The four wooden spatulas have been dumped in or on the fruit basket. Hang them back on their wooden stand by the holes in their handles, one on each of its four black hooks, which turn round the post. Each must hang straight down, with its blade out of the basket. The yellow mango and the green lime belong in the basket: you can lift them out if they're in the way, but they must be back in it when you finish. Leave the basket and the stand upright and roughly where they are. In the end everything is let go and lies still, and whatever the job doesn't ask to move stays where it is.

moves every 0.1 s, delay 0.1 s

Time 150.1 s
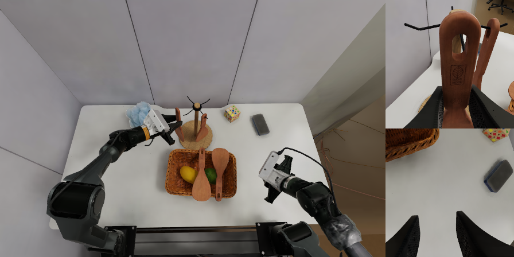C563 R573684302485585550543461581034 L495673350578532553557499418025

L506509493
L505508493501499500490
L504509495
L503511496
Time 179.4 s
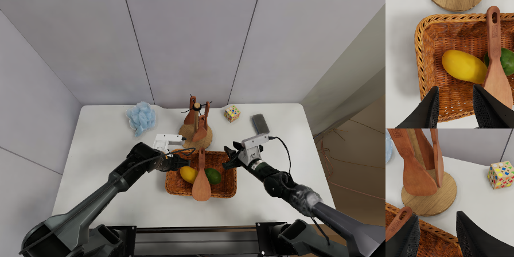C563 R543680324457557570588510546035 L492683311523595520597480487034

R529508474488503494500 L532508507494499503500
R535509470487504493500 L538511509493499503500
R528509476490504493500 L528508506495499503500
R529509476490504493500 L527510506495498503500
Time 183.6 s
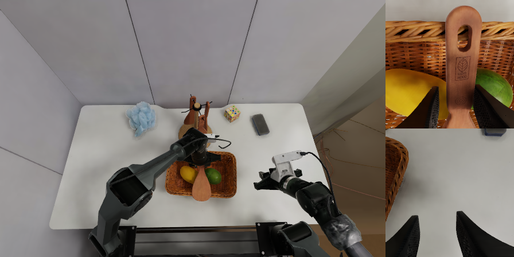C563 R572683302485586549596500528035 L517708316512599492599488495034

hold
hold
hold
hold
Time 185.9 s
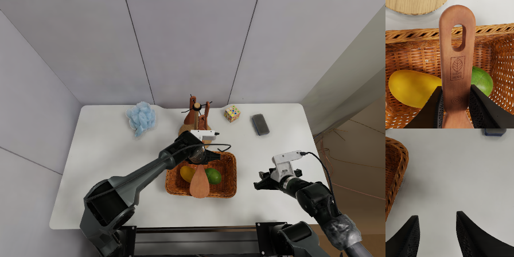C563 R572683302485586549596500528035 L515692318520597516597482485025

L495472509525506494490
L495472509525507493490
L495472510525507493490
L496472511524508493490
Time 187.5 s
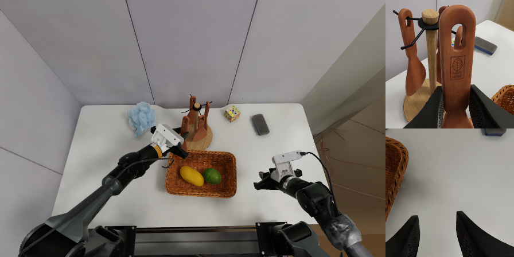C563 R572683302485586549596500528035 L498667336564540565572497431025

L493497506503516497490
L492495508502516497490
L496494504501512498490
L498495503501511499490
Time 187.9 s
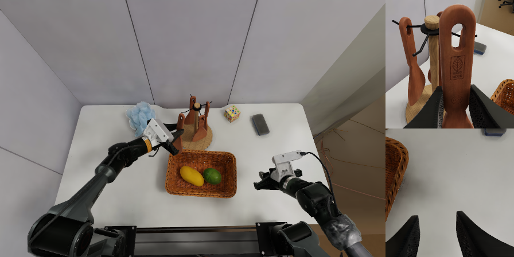C563 R572683302485586549596500528035 L495667339575537556561497421025

L498496503500510499490
L497496504500511499490
L496496503500511499490
L497497501500509500490
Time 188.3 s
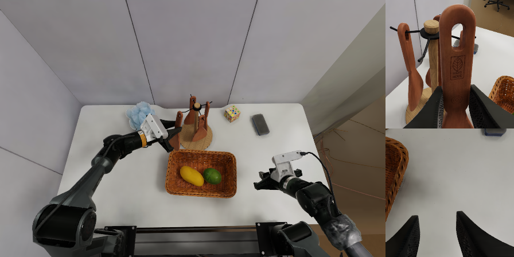C563 R572683302485586549596500528035 L494666340580535548552498415025

L498497501499508500490
L498497501499508500490
L499498501499506500490
L500499499499504500490
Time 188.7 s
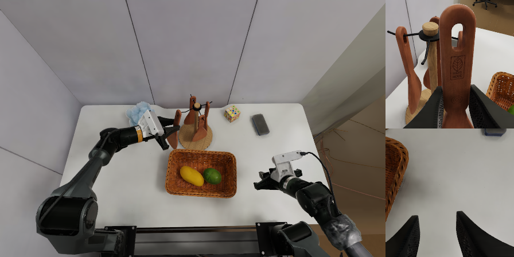C563 R572683302485586549596500528035 L493665341584536542545498411025

hold
hold
hold
hold
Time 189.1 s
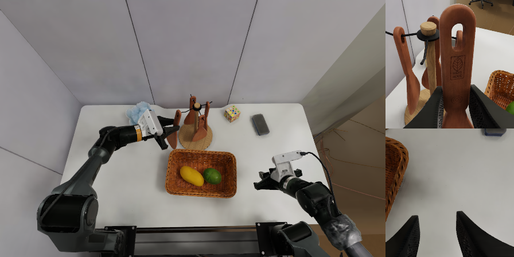C563 R572683302485586549596500528035 L493665341584536540544498410025

hold
hold
hold
hold
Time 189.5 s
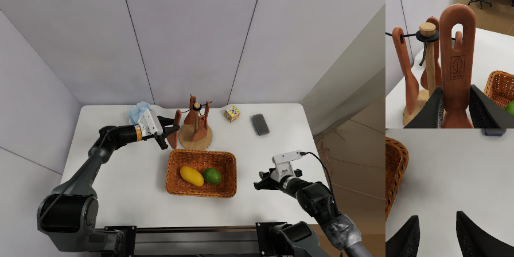C563 R572683302485586549596500528035 L493665341585536540543497410025

L500503506501500498490
L500506512503501496490
L500511520505501493490
L500512524507501491490
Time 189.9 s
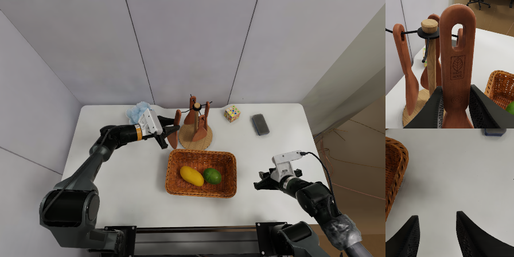C563 R572683302485586549596500528035 L493668343586533539542496409025

L501510523507501491490
L501510517506501493490
L501509511505500495490
L500508507504500497490
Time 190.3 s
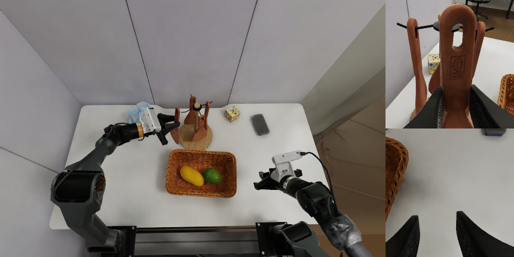C563 R572683302485586549596500528035 L493673349589525539541497409025

L500507506504500498490
L500506505503500498490
L500505503502500498490
L500504502
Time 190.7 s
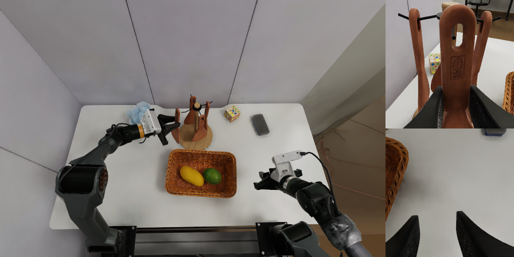C563 R572683302485586549596500528035 L493677350589523539540498408025

L500504502
L500504501
hold
hold
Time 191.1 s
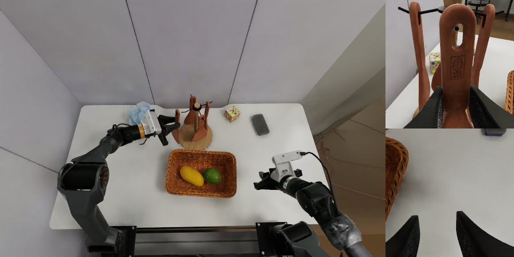C563 R572683302485586549596500528035 L493678351589523539540499408025

hold
hold
hold
hold
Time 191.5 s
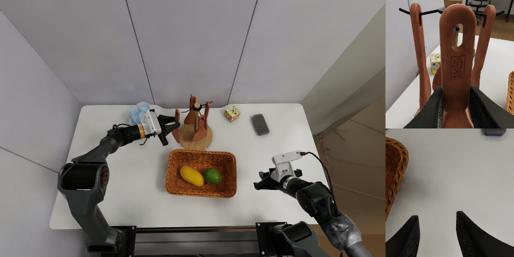C563 R572683302485586549596500528035 L493678351589522539540499409025

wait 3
L502499500
L504499501
L508499503
L512500505
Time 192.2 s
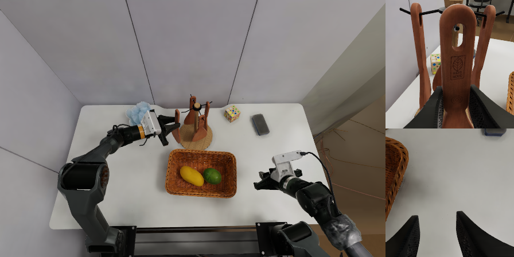C563 R572683302485586549596500528035 L493678351589521540541499409025

L514502506
L513504507
L510505507
L507503506
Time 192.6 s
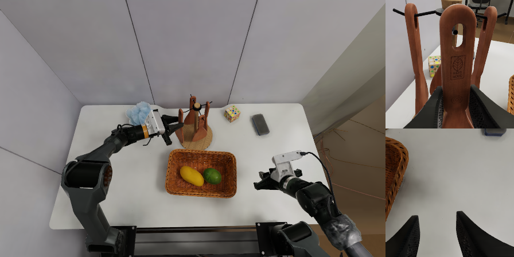C563 R572683302485586549596500528035 L497679352590521539540498408025

L506503506
L506504506
L507505506
L506505505
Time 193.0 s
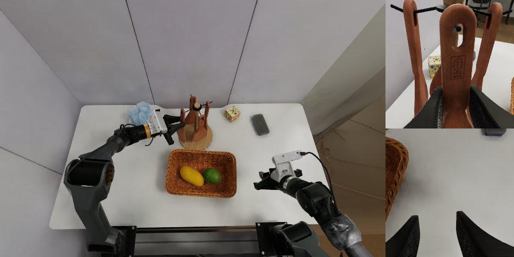C563 R572683302485586549596500528035 L498681353590521539540498409025

L505504505
L503503504
L502502503
L502502503
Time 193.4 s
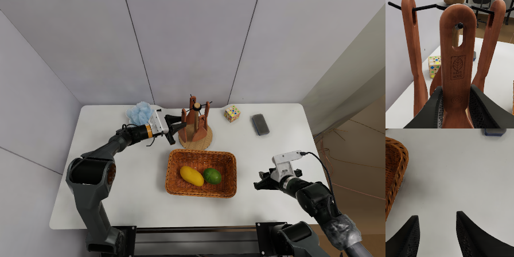C563 R572683302485586549596500528035 L499681353590521539540498409025

L502502503
L502502503
L501502502
L501501501
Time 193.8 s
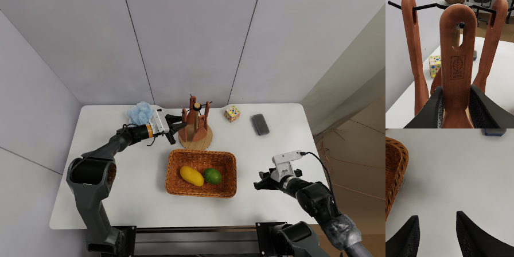C563 R572683302485586549596500528035 L499681354589521540541499409025

hold
hold
hold
hold
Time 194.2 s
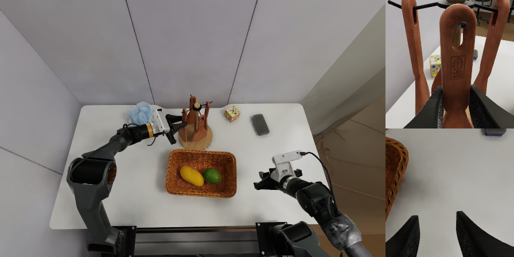C563 R572683302485586549596500528035 L499681354589522540541499409025

L500500500500500500526
L500500500500500500526
L500500500500500500521
hold
hold
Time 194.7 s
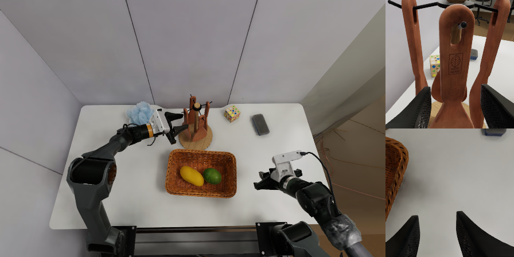C563 R572683302485586549596500528035 L499681354589522540541499409050

hold
hold
L496499499
L493498497
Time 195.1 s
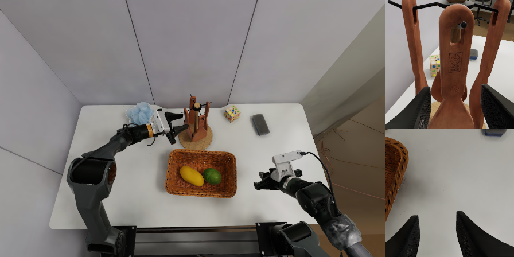C563 R572683302485586549596500528035 L499681354589522540541499409050

L486496492500499501500
L478493488500497501500
L475493483500493504500
L477494481501490506500
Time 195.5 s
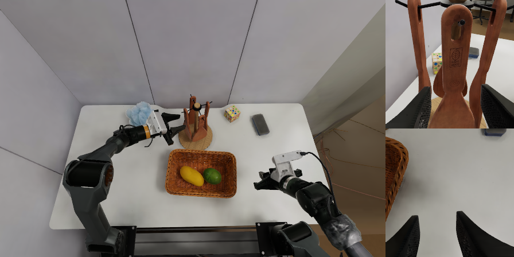C563 R572683302485586549596500528035 L494680351587523543544499410050

L479497479501486509500
L479499481501482511500
L479500480501480512500
L480501478501480513500
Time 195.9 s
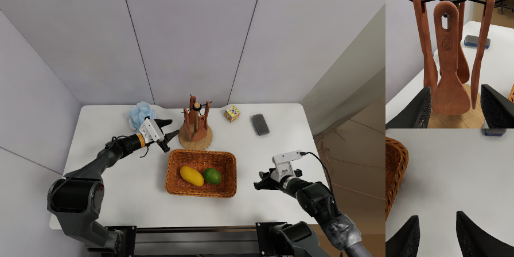C563 R572683302485586549596500528035 L488679345575533557559506419050

L479501476501481513500
L479501476501483513500
L483501482500487509500
L485502484499490508500
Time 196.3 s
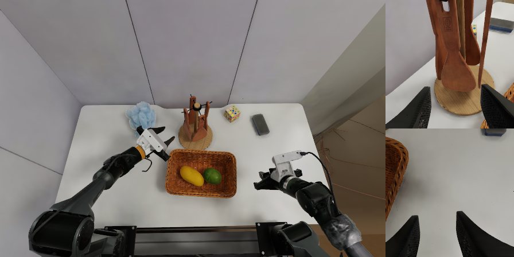C563 R572683302485586549596500528035 L483679337558541570571517432050

L487502486499492506500
L489502486499493506500
L490502488499494505500
L492501489499495504500
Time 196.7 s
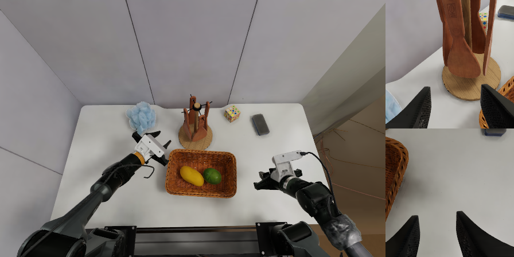C563 R572683302485586549596500528035 L480679334549546574575521438050

L493501492499496503500
L494501492499496502500
L494501491499497502500
L493501490499497503500
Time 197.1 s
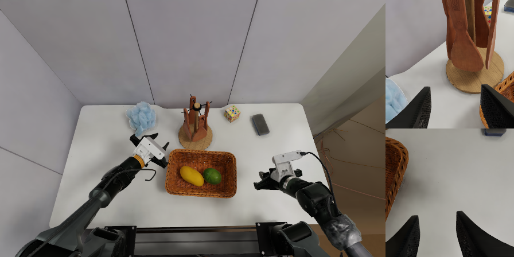C563 R572683302485586549596500528035 L478679332544548576577523441050

L495502492499497502500
L497502495
L498502497
L498501497
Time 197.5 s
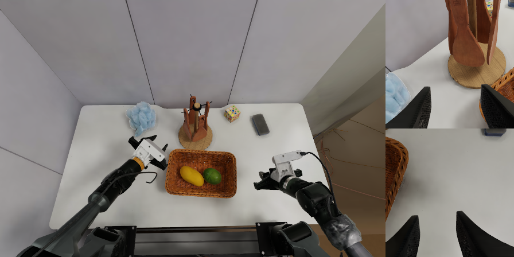C563 R572683302485586549596500528035 L477679330542549577578524442050

L499500497
L499501497
L499501498
hold
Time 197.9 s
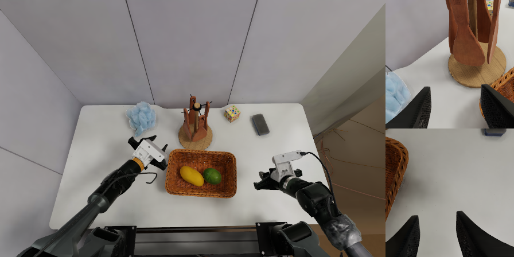C563 R572683302485586549596500528035 L477680330541549577578524442050

hold
hold
hold
hold
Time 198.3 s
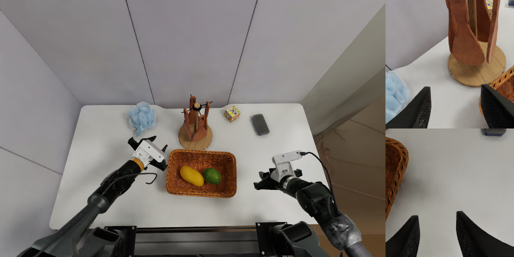C563 R572683302485586549596500528035 L477680330541549577578524442050

hold
hold
hold
hold
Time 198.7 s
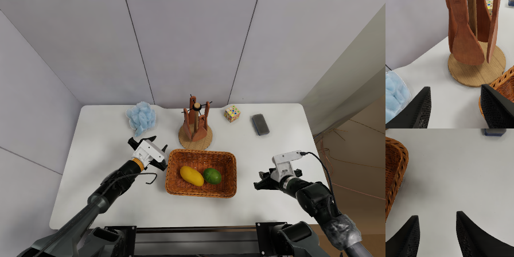C563 R572683302485586549596500528035 L477680330541549577578524442050

hold
hold
hold
hold
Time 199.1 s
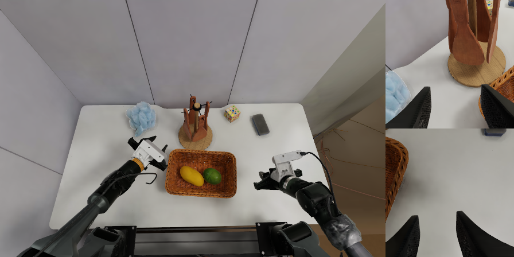C563 R572683302485586549596500528035 L477680330541549577578524442050

done
